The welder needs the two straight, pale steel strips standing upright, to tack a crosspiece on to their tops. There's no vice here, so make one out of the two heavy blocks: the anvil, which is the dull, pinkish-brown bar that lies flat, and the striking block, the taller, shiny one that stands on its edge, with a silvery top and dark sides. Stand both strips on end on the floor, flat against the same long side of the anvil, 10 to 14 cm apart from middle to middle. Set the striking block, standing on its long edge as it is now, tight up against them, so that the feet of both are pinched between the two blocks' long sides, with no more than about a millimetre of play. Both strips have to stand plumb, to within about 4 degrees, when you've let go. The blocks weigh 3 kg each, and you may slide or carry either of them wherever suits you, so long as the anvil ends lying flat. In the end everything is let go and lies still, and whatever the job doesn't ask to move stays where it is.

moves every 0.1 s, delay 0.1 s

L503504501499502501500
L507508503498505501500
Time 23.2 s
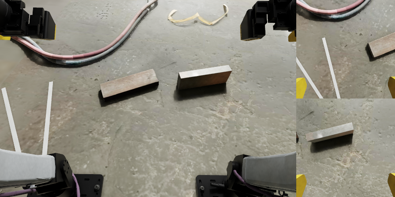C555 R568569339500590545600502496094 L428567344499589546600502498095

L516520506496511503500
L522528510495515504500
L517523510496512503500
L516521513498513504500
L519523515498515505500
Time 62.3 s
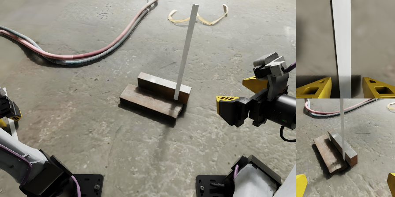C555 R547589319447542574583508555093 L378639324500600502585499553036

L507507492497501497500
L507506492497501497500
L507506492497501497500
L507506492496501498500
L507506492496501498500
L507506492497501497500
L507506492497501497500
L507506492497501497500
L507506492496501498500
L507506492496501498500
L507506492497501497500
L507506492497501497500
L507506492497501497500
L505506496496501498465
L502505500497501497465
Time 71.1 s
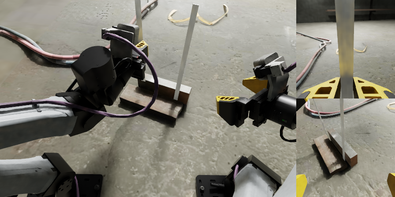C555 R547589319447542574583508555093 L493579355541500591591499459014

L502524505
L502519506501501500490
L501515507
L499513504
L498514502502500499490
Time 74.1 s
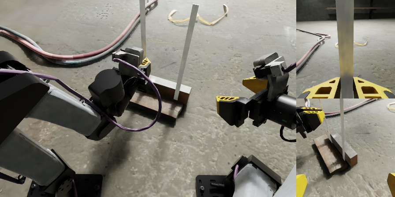C555 R547589319447542574583508555093 L494597358541500591591499459014

L500506500
L500503500
hold
hold
L500500500500500500514
L500500499500500500507
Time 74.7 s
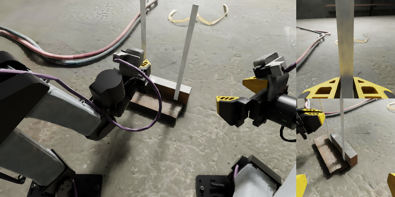C555 R547589319447542574583508555093 L494599358541502591591500459014

L500500499500500500515
L501493500502500498507
L500489497504500497507
L499489494504500497500
L496491483503500497500
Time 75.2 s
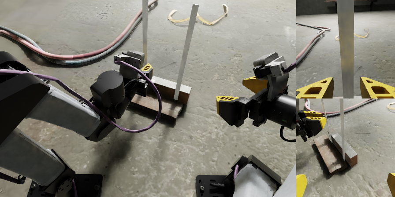C555 R547589319447542574583508555093 L494602357541507591591501459031

L493490475503500497500
L497495468500500498495
L500504467496500499495
L502511473494499501500
L502521475491498502485
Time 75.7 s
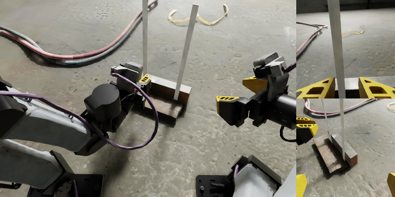C555 R547589319447542574583508555093 L493604346543510590590502456027

L503526476489497503485
L504530472488497503493
L501521480491496502500
L500523482491495502494
L500525483491495501494
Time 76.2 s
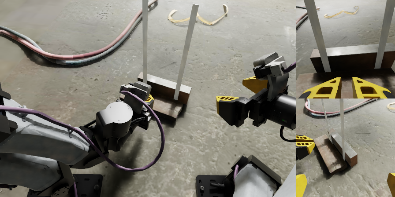C555 R547589319447542574583508555093 L496615335544525586589503454010

L502528481491496501500
L501530487493496501496
L498525495496496499500
L499517500498496497500
L503506502501497493500
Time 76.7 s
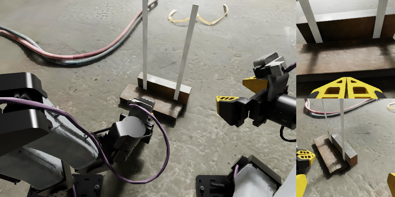C555 R547589319447542574583508555093 L496630329539539583589506455000

L506494503503497491500
L506493503503498491500
L506492504504498492500
L505496504503498493500
L504498504503498494500
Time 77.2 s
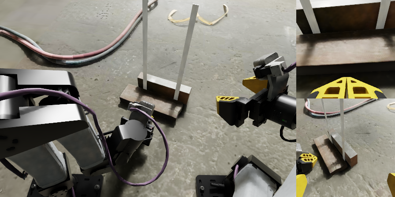C555 R547589319447542574583508555093 L496634329538540583590504456000

L505495504503498493500
L506493504504499493500
L506492504504499493500
L506490504503499493500
L505489504503499493500
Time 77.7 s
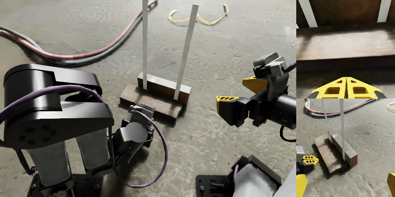C555 R547589319447542574583508555093 L497637329539540583590504456000

L505488504503499494500
L505489503503499494500
L504491503502499495500
L504491503502499495500
L503492503502499496500
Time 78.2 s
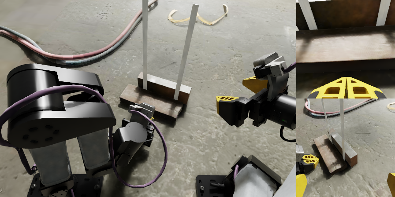C555 R547589319447542574583508555093 L497636329539538584590503457000

L503494502502499497500
L502495502501499497500
L501497502
hold
hold
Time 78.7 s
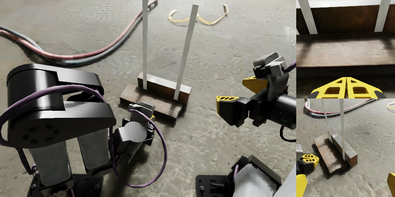C555 R547589319447542574583508555093 L498635330540535584590500457000

hold
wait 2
L501501503
L502502505
L505498508501500499500
L507495508502500498500
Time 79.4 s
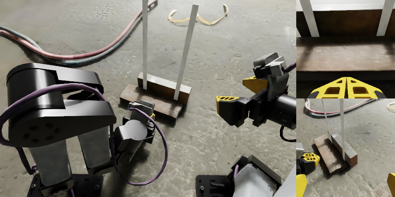C555 R547589319447542574583508555093 L498634331539534585591499459000

L509490508503500495500
L509486508504500494500
L509482509505499492500
L512475512507498489500
L513471517508498487500
L515466521510497486500
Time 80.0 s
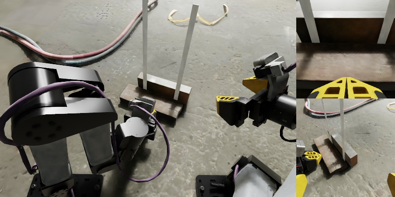C555 R547589319447542574583508555093 L499632333539532586592497460000

L516465523510497486500
L516466523510498486500
L515468523509498488500
L509485511505501495500
L505498504502503502500
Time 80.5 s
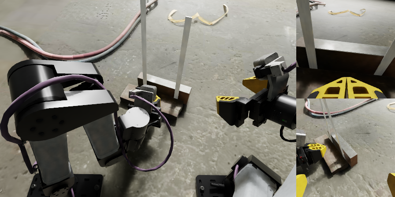C555 R547589319447542574583508555093 L503623341538519591592487464000

L506501504501503503500
L507502502501503503500
L506503500500504503500
L502516492497505508500
L499524486495506511500
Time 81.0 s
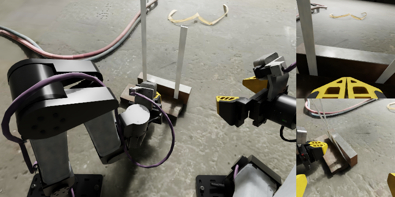C555 R547589319447542574583508555093 L503622343537517591593486465000

L497529483493507513500
L494532481492507514500
L495530481493507514500
L496526482494506512500
L497523484494506511500
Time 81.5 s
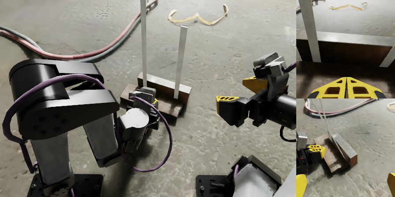C555 R547589319447542574583508555093 L501627339538524589593491463000

L496522485495505510500
L495521486495505510500
L496520486495505509500
L496520486495505509500
L496518487495504509500
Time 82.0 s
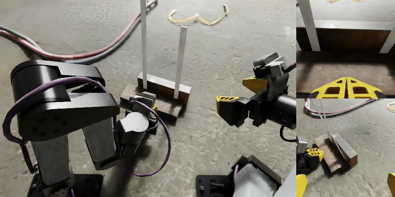C555 R547589319447542574583508555093 L500631337538529588592495461000

L497516489496504508500
L497516490496504507500
L497516490496504507500
L497516490496504507500
L497516490496504507500
L497515491496504507500
L497515493496503507500
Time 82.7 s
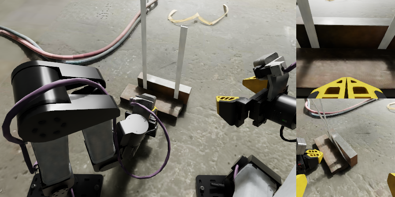C555 R547589319447542574583508555093 L500631335539530587592496460000

L496514494496502507500
L496514495496502507500
L497513495497502506500
L497513495497502506500
L497512496497502506500
L497512497497501505500
L501499503
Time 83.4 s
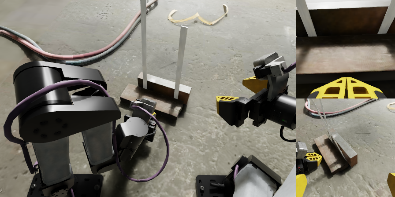C555 R547589319447542574583508555093 L498636332539537584590501457000

L505487506504498495500
L505488506503498495500
L505488506503498495500
L505488506503499495500
L504488504503499495500
L503489503503499495500
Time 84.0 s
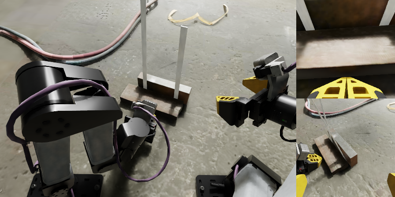C555 R547589319447542574583508555093 L499638332539539583590502457000

L503489503503499496500
L503490503503499496500
L502492503502499497500
L501494502502499498500
L500497501
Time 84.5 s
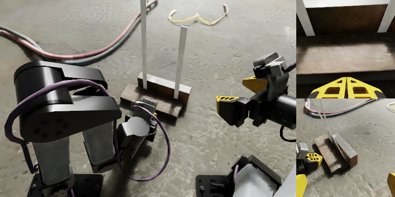C555 R547589319447542574583508555093 L500636333540536584590500457000

hold
hold
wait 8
L493502500498499501500
L487502500496498502500
L486502500496498502500
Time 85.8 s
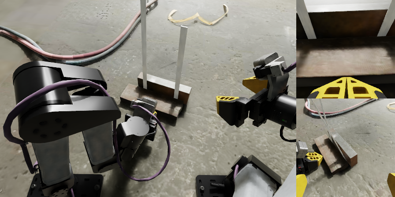C555 R547589319447542574583508555093 L499634333539535585591500458000

L487503501496499502500
L494503503497500500500
L499500506498500499500
L504492508501500495500
L507485512503499492500
